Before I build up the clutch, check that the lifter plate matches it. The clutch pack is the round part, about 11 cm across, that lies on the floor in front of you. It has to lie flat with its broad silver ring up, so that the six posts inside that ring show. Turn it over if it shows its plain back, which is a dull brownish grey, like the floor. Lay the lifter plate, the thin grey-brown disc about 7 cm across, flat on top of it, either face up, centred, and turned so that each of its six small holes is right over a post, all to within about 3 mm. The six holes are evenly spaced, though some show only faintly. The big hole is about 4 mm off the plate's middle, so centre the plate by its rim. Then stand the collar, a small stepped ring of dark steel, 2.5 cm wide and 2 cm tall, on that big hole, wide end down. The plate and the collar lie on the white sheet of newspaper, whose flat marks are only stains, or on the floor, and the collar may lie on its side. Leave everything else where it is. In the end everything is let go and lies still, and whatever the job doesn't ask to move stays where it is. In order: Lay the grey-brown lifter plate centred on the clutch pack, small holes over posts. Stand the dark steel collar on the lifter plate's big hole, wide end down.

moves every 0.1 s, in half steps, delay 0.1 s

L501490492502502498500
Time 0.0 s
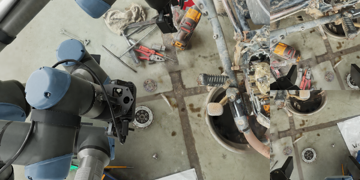C576 R497668273549587497494501400087 L531669347550587495489500401088

L506462471505510495500
L508418435510520487500
L507376398515532480500
L495342364518540472500
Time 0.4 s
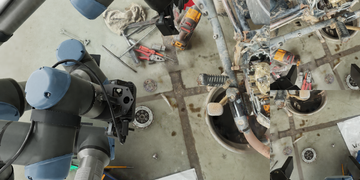C576 R497668273549587497494501400087 L532656336555584493478507403088

L474314339518548466500
L445294319517552462500
L411280311513556459500
L377278315510558457500
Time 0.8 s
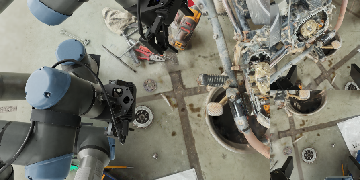C576 R497668273549587497494501400087 L523620305569570482452525416088

L344284333506558456500
L321296358502556456500
L310312391497552459500
L316338422494546465500
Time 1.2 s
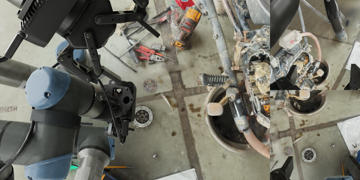C576 R497668273549587497494501400087 L493582278575550457435542437088

L335370451494538471500
L370404473493528477500
L419440490496518485500
L464472497497508494500
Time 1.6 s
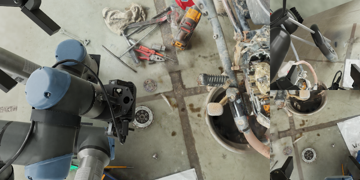C576 R497668273549587497494501400087 L467562271571537440431551449088

L494494499
hold
hold
hold
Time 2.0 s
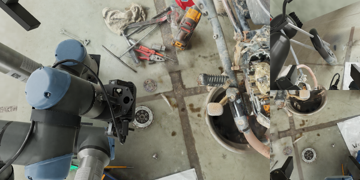C576 R497668273549587498493501400087 L466561271571536440431551449088

hold
R499502506
R499506520500502502500
R500516544499502504500
R501528569499504508500
R502540591499504510500
R507554606498506512500
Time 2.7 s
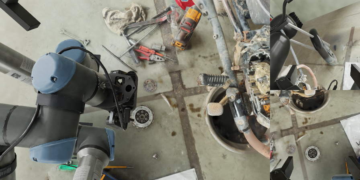C576 R497673284546589497491501400087 L466561271571536440431551449088

R511570618498508514500
R518588623498510516500
R524606626498510518500
R531624623500510518500
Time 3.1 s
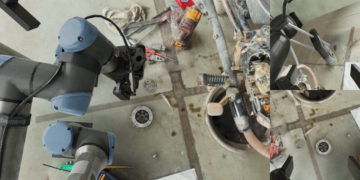C576 R500687307537593494486499401087 L466561271571536440431551449088

R536640615502510518500
R539654602502510518500
R541666588502510518500
R541674572504510519500
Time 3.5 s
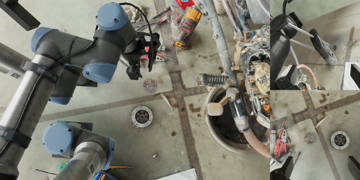C576 R507715326525596493480498402087 L466561271571536440431551449088

R539678553504510519500
R536680537504510519500
R530676520504510519500
R524666505506510517500
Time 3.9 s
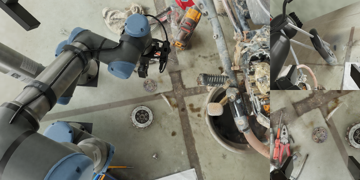C576 R514747335514599494474498403087 L466561271571536440431551449088

R517654492506508515500
R510638485506508513500
R505622480504508513500
R501602478505506511500
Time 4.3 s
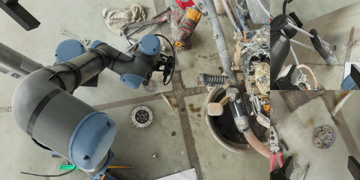C576 R516773333505600498469500405087 L466561271571536440431551449088

R499582480503504508500
R498558482503504506500
R500536488
R499516494
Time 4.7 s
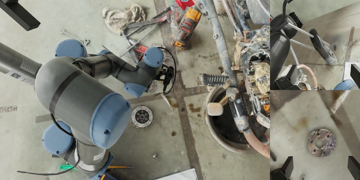C576 R516785330500600500466500406087 L466561271571536440431551449088

R498504498
hold
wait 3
R502510498500500500491
R504520499500500500491
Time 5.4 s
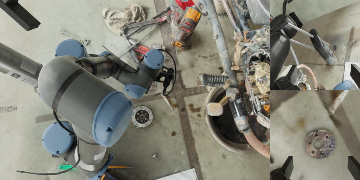C576 R516785330500600500466500406087 L466561271571536440431551449088

R506528497500500500491
R505526495
R505522495
R502520496
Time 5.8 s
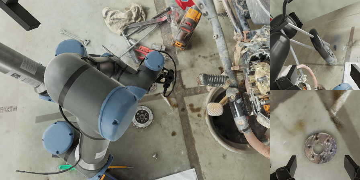C576 R517790329500600500466500406078 L466561271571536440431551449088

R502516496
R502516498
R502514498
R502516498
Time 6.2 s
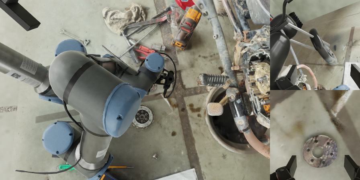C576 R517793329500600500466500406078 L466561271571536440431551449088

R502512498
R502512498
R500510498
R500512498
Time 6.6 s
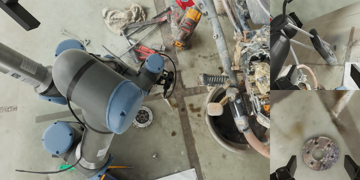C576 R517794329500600500466500406078 L466561271571536440431551449088

R500510498
R500510498
R502508498
R502508498
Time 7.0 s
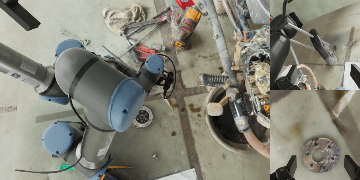C576 R517796329500600500466500406078 L466561271571536440431551449088

R502506500
R502506500
R502506500
R500508500
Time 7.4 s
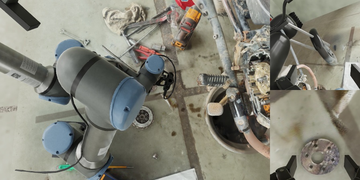C576 R518797328500600500466500406078 L466561271571536440431551449088

R500508500
R500508500
R500506500
R500506500
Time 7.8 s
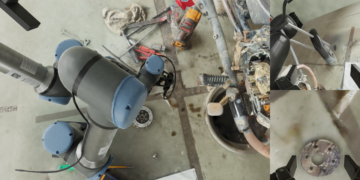C576 R518798328500600500466500406078 L466561271571536440431551449088

R500506500
R500504500
hold
hold
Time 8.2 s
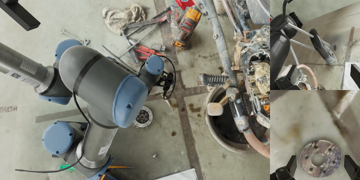C576 R518798328500600500466500406078 L466561271571536440431551449088

hold
R500502500500500500460
R500502500500500500460
R502500500500500500460
R500500500500500500460
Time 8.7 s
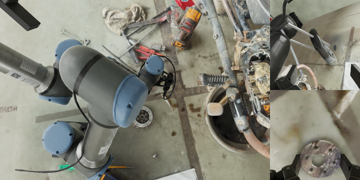C576 R518799328500600500466500406066 L466561271571536440431551449088

R500500500500500500460
R500500500500500500460
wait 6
R500494498
R500486498
R500476500
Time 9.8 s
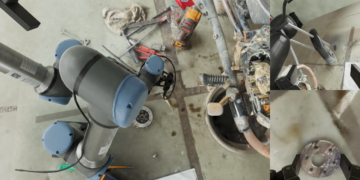C576 R517798328500600500466500406066 L466561271571536440431551449088

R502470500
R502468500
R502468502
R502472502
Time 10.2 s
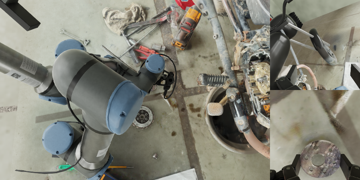C576 R517793328500600500466500406063 L466561271571536440431551449088

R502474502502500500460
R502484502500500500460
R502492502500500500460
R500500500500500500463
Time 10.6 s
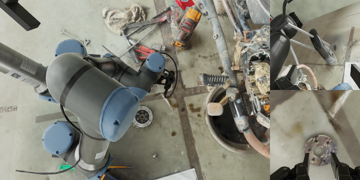C576 R517790328500600499466499406026 L466561271571536440431551449088

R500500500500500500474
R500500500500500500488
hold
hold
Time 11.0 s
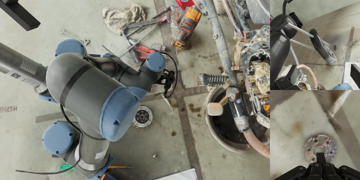C576 R517790328499600499466499406000 L466561271571536440431551449088

hold
R502500500500500500540
R500500500500500500540
R500500500500500500540
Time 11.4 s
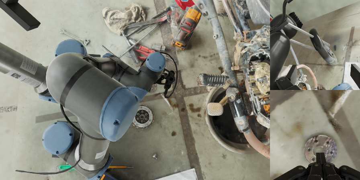C576 R518790328500600500466499406013 L466561271571536440431551449088

R500500500500500500540
R500500500500500500540
R500500500500500500540
R500500500500500500534
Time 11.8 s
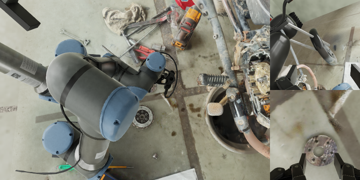C576 R518790328500600500466499406060 L466561271571536440431551449088

R500500500500500500522
R500500500500500500510
hold
hold
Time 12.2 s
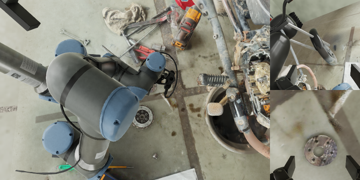C576 R518790328500600500466499406082 L466561271571536440431551449088

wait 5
R500508498
R500514498
R500516498
R500514498
R500514498
